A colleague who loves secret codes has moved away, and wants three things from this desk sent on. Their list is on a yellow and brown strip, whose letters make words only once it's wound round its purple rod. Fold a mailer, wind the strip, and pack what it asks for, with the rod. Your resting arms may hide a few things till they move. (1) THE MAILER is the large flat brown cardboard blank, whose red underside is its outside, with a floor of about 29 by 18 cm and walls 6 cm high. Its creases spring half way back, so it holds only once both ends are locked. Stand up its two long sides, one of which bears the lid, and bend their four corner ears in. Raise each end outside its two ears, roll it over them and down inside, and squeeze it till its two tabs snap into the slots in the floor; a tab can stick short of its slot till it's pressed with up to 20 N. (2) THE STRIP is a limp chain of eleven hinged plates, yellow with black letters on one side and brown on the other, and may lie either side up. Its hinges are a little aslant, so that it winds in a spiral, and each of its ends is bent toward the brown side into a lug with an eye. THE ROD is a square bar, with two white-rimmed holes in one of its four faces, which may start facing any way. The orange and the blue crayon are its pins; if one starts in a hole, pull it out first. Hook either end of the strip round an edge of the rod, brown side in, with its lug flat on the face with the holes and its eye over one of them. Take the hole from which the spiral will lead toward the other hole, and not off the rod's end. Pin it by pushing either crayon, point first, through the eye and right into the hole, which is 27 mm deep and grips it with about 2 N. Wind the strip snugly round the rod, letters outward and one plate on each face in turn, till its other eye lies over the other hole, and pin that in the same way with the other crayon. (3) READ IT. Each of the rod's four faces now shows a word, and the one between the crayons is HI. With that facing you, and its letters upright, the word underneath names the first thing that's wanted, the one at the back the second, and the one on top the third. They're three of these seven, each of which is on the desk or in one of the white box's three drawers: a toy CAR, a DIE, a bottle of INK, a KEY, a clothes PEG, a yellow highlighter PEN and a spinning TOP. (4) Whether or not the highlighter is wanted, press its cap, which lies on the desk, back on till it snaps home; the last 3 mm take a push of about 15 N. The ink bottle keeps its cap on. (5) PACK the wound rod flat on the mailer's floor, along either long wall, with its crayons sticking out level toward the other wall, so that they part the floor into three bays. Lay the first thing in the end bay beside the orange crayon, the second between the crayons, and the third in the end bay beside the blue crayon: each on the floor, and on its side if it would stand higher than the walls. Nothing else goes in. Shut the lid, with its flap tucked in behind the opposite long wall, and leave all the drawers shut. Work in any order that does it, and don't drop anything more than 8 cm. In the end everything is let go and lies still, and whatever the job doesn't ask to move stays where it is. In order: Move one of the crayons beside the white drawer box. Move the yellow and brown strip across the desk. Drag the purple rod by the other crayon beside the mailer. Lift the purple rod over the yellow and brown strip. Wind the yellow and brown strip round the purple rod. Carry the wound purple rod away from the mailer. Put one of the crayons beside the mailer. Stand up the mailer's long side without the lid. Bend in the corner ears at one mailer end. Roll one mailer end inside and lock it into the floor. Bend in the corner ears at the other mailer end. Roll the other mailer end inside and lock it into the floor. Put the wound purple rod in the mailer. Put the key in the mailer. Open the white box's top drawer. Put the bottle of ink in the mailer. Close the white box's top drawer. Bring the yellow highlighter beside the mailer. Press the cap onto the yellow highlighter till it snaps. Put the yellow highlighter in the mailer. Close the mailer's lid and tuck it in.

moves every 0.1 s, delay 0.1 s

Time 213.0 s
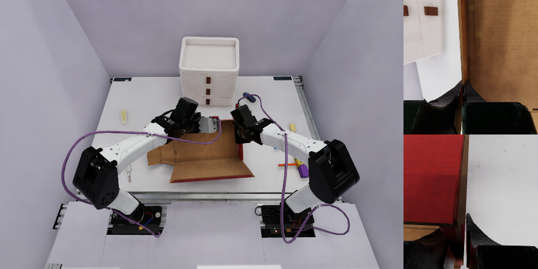C559 R541697361496586551600499510008 L487678372537574556506558419003

R511515480474508497493 L514524503475505495498
R510515483474508497493 L513525504475504495498
R510515485475508497493 L513525505477504495498
R508515489475508497493 L512525508478504495498
R507515492476507497493 L511524510479503496498
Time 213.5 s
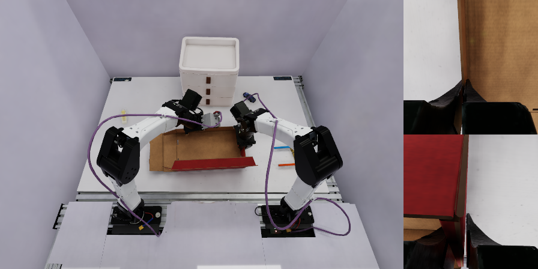C559 R544706352499599514600500507008 L490695370540590520505519402003

R505513497479507497493 L509520513482503496498
R504510500482506497493 L508516514485502496498
R502505502487505497493 L506507514491502495498
R502502503491505497493 L505500515496502495498
R502505503495505497493 L505499514500502495498
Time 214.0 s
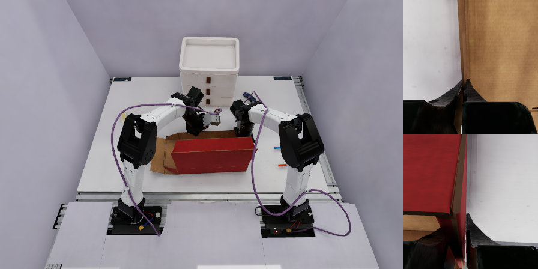C559 R545709350501600490600500506008 L491703371540592497505494400003

R501506503497505498493 L505499513502501495498
R501507503498505498493 L506499513503501495522
R501507503498505497493 L506499513503501495522
R502507503499505497493 L505499513503501496519
R503507504499507496493 L503494516506501497500
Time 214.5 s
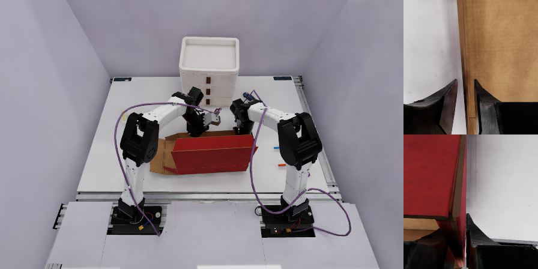C559 R545709350500599488600501507008 L492706370541591492505489401023

R503506504499507496493 L502489517508501497500
R503506504500507496493 L502489517508501497500
R503505504500507496493 L500491513506501498500
R504504504501506496493 L499492508504501499500
R504504504501505496493 L499494505503501499500
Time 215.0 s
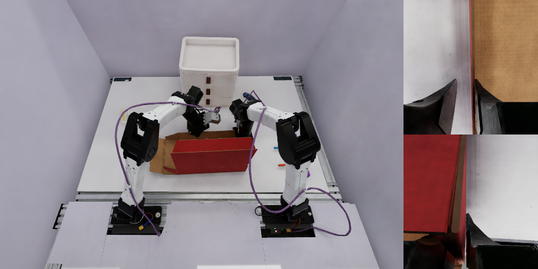C559 R544710350499599486600501505008 L493705373543590496505493400023

R505503504501504496493 L500496502
R506502504502503496493 L499496501
R506502504502503496493 L499497500
R506502503502502496493 L499497499
R506502503502502496493 L499497499
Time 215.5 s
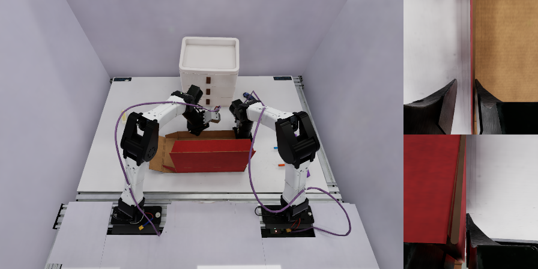C559 R544710350499599486600501503008 L493704374544590497504495400023

R506502503502502496493 L499497499
R506502503502502496493 L499497498
R506501503502502497493 L499498498
R506501503501501497493 L499499498
R506501503501501497493 L499501498
R505501502501500497493 L499504497
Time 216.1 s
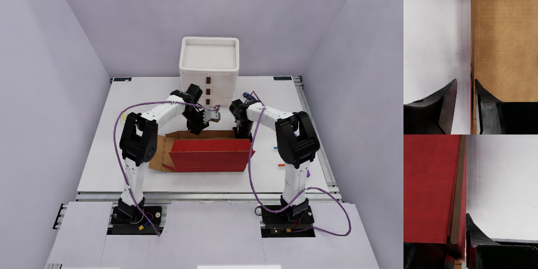C559 R544710350499599486600501502008 L493703375545590498504496400023

R505501502501500497493 L499504498
R505501502501500497493 L499504498
R505501502501500497493 L499504497
R505501502501500497493 L499504498
R505501502501500497493 L499504498
R505501502501500497493 L499503498
R505501502501500497493 L499503498
R504501502501500497493 L499503498
R505501502501501497493 L500502499
R504501502
R505501502
R504501501
R504501501
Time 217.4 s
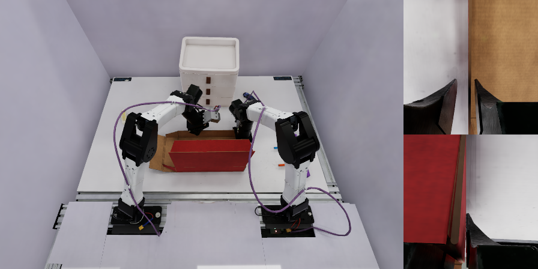C559 R544710350500599487600501502008 L493703374544590498504495400023

R504501501
R504501501 L500486500
R504501501 L500471500
R504501501 L500456500
R504501501 L501446502
R504501501 L478459502497490502500
R504501501 L454474502493479504500
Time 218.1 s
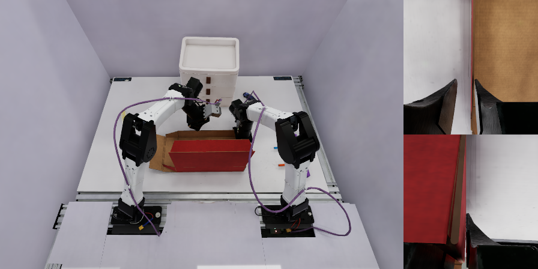C559 R544710350500599487600501502008 L493693376545589499504497400023

R504501501 L433488503489469505500
R504501501 L423490507489463505500
R504501501 L425490507490461505477
R504501501 L430491506491461504477
R504501501 L441497503492465503485
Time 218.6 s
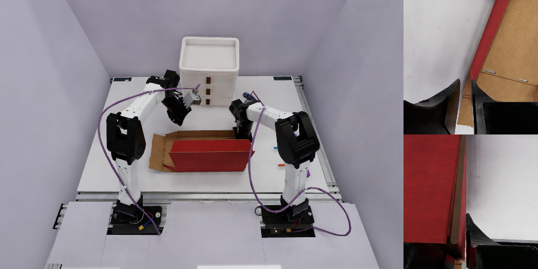C559 R544710350500599487600501502008 L467689380540592505544485411000

R504501501 L449503502492468503500
R504501501 L468507501495477503500
R504501501 L485508502497485502500
R504501501 L497510501500492502500
R504501501 L500511502502495501500
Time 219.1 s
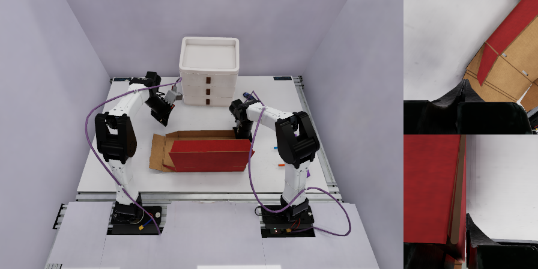C559 R544710350500599487600501502008 L455692379536593506566479428000

R504501501 L501520501503497501500
R504501501 L502525501504498501500
R504501501 L502520503505498501500
R504501501 L503511507507499501500
R504501501 L505500503508499501500
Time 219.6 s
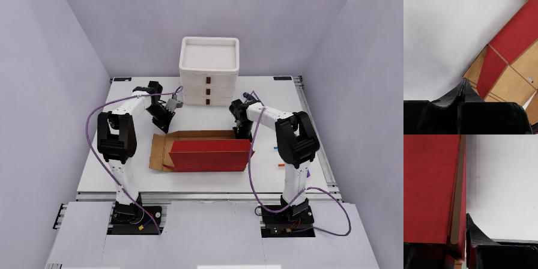C559 R544710350500599487600501502008 L454703375535594503568476431000

R504501501 L507495494507499501500
R504501501 L508492485506499501500
R504501501 L510490482506499500500
R504501501 L513491484506499500500
R504501501 L516493485505499500500
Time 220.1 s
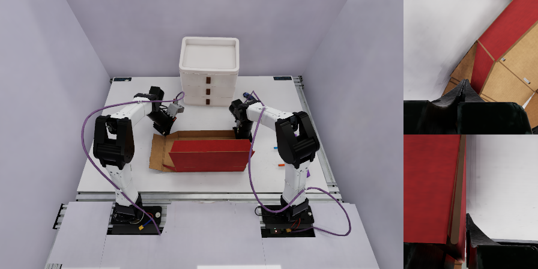C559 R544710350500599487600501502008 L456704368535593505568478430000

R504501501 L518494489504499501500
R504501501 L518495492504498501500
R504501501 L504495501504498501500
R504501501 L490495508504497500500
R504501501 L488476510504498500500
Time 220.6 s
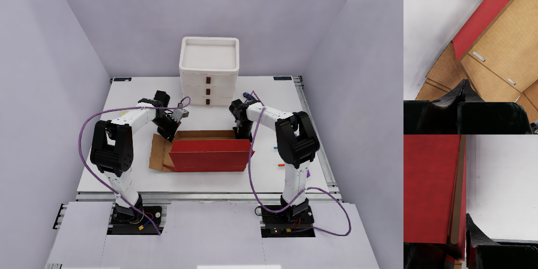C559 R544710350500599487600501502008 L461704363534594506568479430000

R504501501 L490457509504498500500
R504501501 L490455485504500500500
R504501501 L488459461504501500500
R504501501 L484473435
R504501501 L482485425
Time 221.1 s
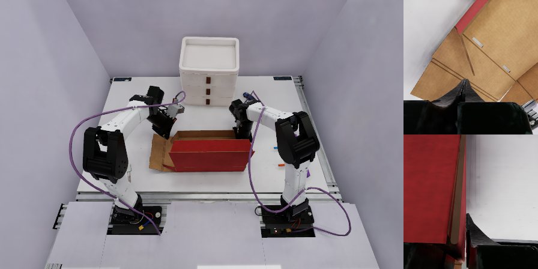C559 R544710350500599487600501502008 L458693359535593510570481431000

R504501501 L488495427
R504501501 L493500429
R504501501 L499503436
R504501501 L503504443
R504501501 L503504459
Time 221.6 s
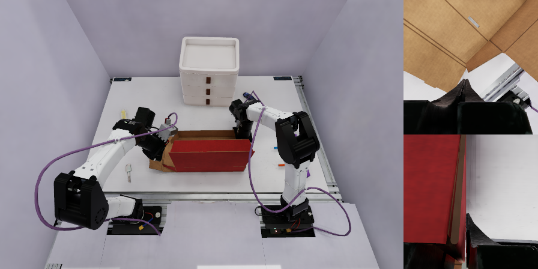C559 R544710350500599487600501502008 L454690331536593511568482429000

R504501501 L501505472498498502500
R504501501 L499510487498497502500
R504501501 L498516495498497502500
R504501501 L499525501498498502500
R504501501 L501531508
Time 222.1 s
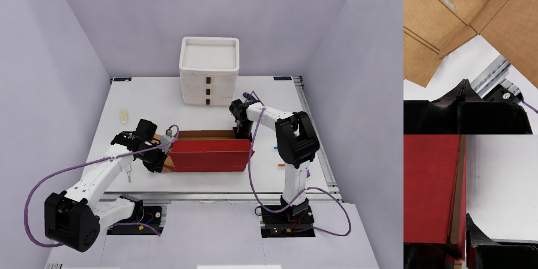C559 R544710350500599487600501502008 L455693321535593508568480429000

R504501501 L502529511
R504501501 L502524512
R504501501 L504512521504499501500
R504501501 L506506528504499501500
R504501501 L506504533503499501500
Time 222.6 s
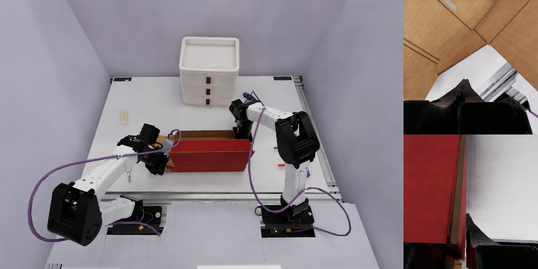C559 R544710350500599487600501502008 L455701322535593506568479430000

R504501501 L506499538504499500500
R504501501 L510496541506499500500
R504501501 L512495540506499500500
R504501501 L516496536505499500500
R504501501 L519497533505499500500
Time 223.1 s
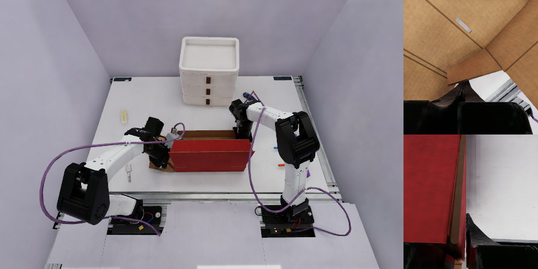C559 R544710350500599487600500502008 L457702330534594505569479431000

R504501501 L506497521505499500500
R504501501 L492497511505499500500
R504501501 L489478507504499500500
R504501501 L491459506504499500500
R504501501 L482456505497487505500
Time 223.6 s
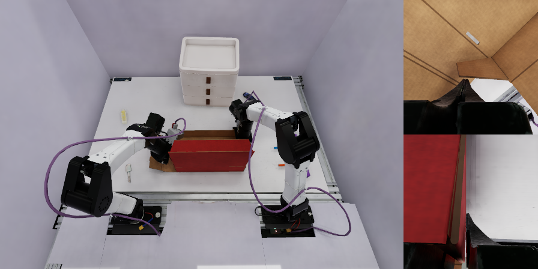C559 R544710350500599487600500502008 L458701335534594507570480432000

R504501501 L471461508491473509500
R504501501 L461479515483459513540
R504501501 L459494521477452516540
R504501501 L467502525476453516540
R504501501 L473504526478457515540
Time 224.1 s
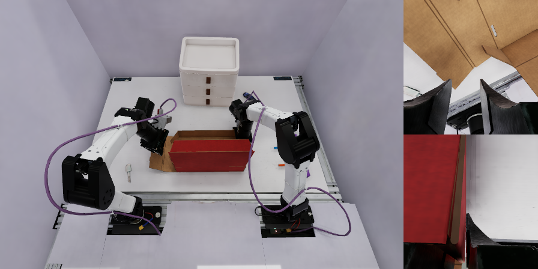C559 R544710350500599487600500502008 L449689342523597507590481461039

R504501501 L480501517484466512540
R504501501 L484499512489474510528
R504501501 L489499504493484507505
R504501501 L492498501496490505500
R504501501 L494499501497494504500
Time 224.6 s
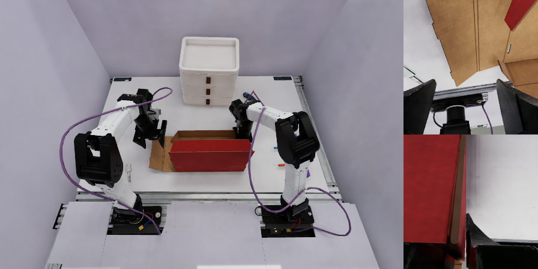C559 R544710350500599487600500502008 L445690349512599497599488496081

R504501501 L494499502498496504500
R504501501 L494499503499497503500
R504501501 L495500503499498503500
R504501501 L496500503499498503500
R504501501 L497500501
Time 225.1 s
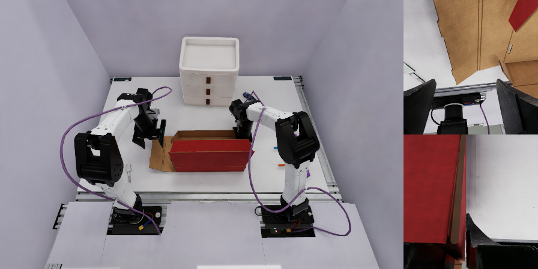C559 R544710350500599487600500502008 L444690349510599496599490499081

R504501501
R504501501
R504501501
R504501501
R504501501
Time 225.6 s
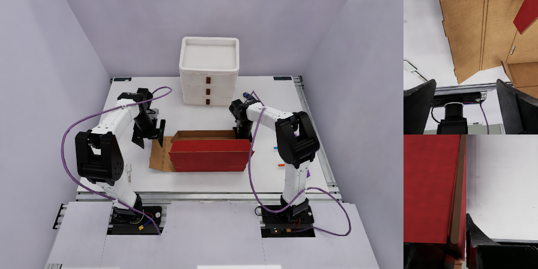C559 R544710350500599487600500502008 L443690349508600495600492501081

R504501501 L503505499500500498500
R504501501 L505510498
R504501501 L507523497500500496500
R504501501 L510536496501500494500
R504501501 L510542496501500493500
R504501501 L510540501502500493500
R504501501 L509530506503500493500
R504501501 L508523507503500494500
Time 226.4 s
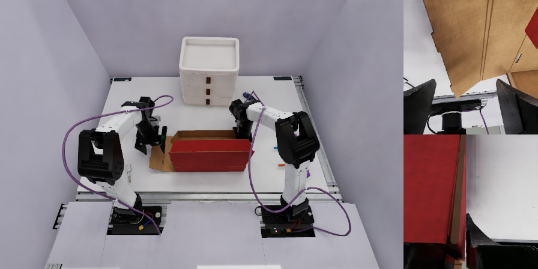C559 R544710350500599487600500502008 L444700346511599493599489501081

R504501501 L514515505503500495500
R504501501 L521510503502500496500
R504501501 L524504500501500496500
R504501501 L525499498500501497500
R504501501 L526493498500500499500
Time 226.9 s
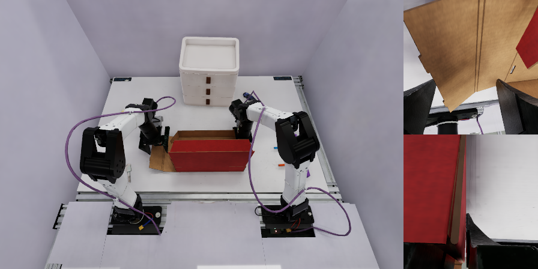C559 R544710350500599487600500502008 L448703348513599496599487501081

R504501501 L527488500500500501500
R504501501 L535488501500499504500
R504501501 L542491500500500507500
R504501501 L543495500500499507500
R504501501 L537496498499498507500
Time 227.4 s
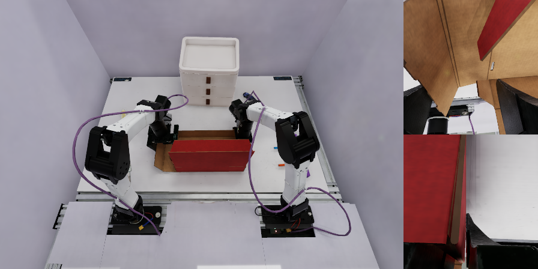C559 R544710350500599487600500502008 L458699349507600497600493499081

R504501501 L532493498499497507500
R504501501 L533489498499497506500
R504501501 L511489499499497492500
R504501501 L491491498500498477500
R504501501 L472498497500498459500
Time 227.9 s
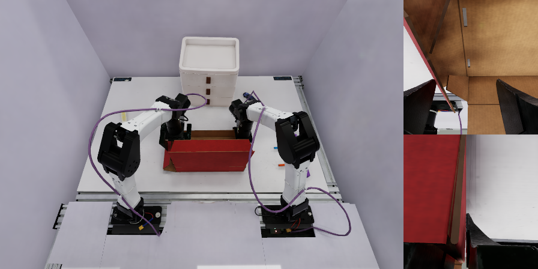C559 R544710350500599487600500502008 L467697349503600495600497501081

R504501501 L465500497502500446500
R504501501 L482506500507505442500
R504501501 L500513503510509442500
R504501501 L526511503512511455500
R504501501 L542508503511510467500
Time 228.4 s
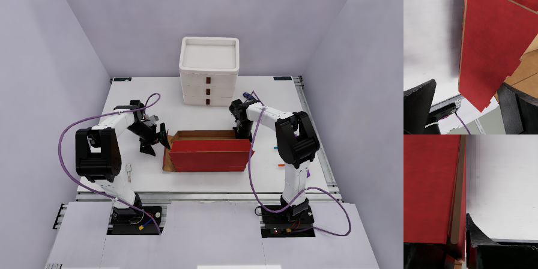C559 R544710350500599487600500502008 L453701348556583495582445514081

R504501501 L542494502510508479500
R504501501 L537482503509506486500
R504501501 L528477503506503489500
R504501501 L524474503505501490500
R504501501 L524472504505500488500
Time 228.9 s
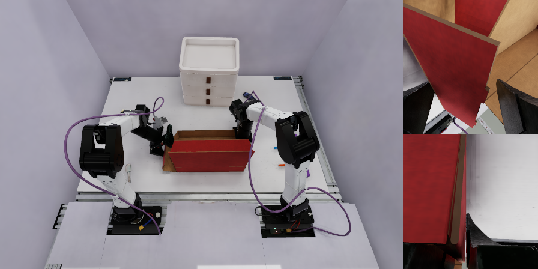C559 R544710350500599487600500502008 L462701347565576494576435507081

R504501501 L525471504506501485500
R504501501 L528471504506501481500
R504501501 L529471504506501479500
R504501501 L530473504506501478500
R504501501 L531475502506502479500
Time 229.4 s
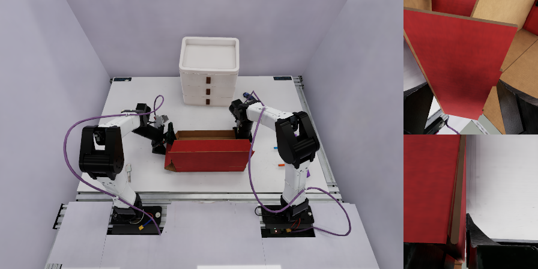C559 R544710350500599487600500502008 L467697348572569496569428508081

R504501501 L526478501506502482500
R503501501 L523478499505502483500
R502501501 L520479498505503485500
R502501501 L518479497505503486500
R502501501 L518480497505503486500
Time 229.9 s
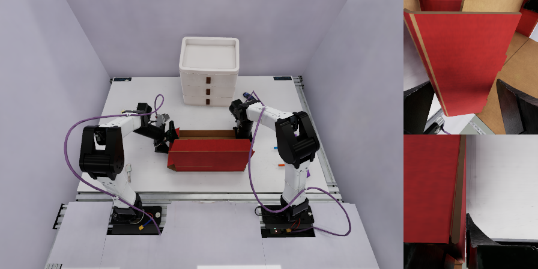C559 R544710350501599487600499501008 L469696349574567497567426508082

R502501501 L518480497505503486500
R502501501 L518480497505503486500
R502501501 L518480497505503486500
R502501501 L516481497504503487500
R502501501 L513483497503502489500
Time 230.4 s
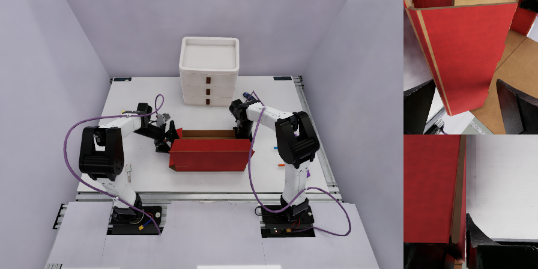C559 R544710350501599487600499501008 L470695349576564498564424505082

R502501501 L509487498501501491500
R502501501 L506490498500501493500
R502501501 L504492499499501495500
R502501501 L502495499499500497500
R502501501 L500498499
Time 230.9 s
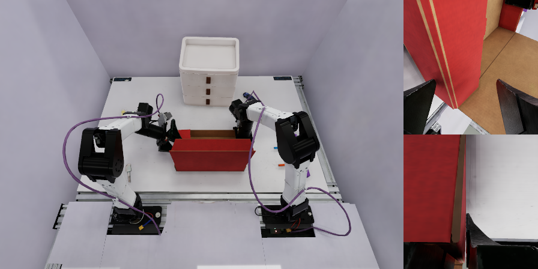C559 R544710350501599487600499501008 L473691349582557499557418502082

R502501501
R502501501 L497503499499500500484
R502501501 L494506499499500500484
L492510499499500501472
L492514499499500502482
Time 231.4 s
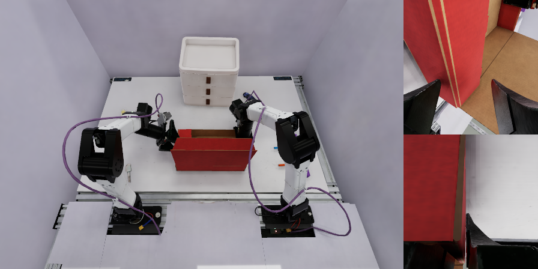C559 R545710351501599487600499501008 L472691349582557499557418502063

L493517498498501511476
L495521497498501520487
L496521497497501528489
L497519498498500533500
R498501499 L495514501498499535500
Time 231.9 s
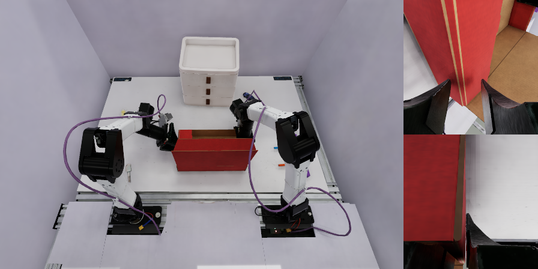C559 R546710351503599488600497502008 L472695348575566497566425501040

R496501499 L493512502499498536500
R496501499 L492511502499497536500
R496501499 L491512503499497537500
R496501499 L490513503499496538495
R496501499 L490513503499496538495
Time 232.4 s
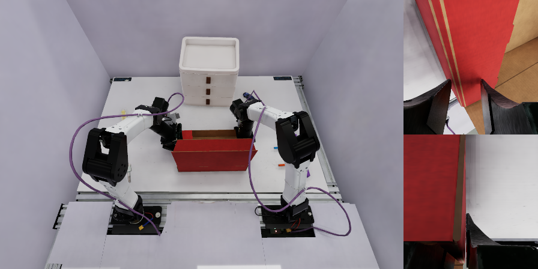C559 R546710351504599488600496502008 L474696348548588496588452499039

R495501499 L488516504499496544492
R495501499 L487518505499496549493
R495501499 L485518505500496543491
R495501499 L485517506501496534493
R495501499 L483516506502495520494
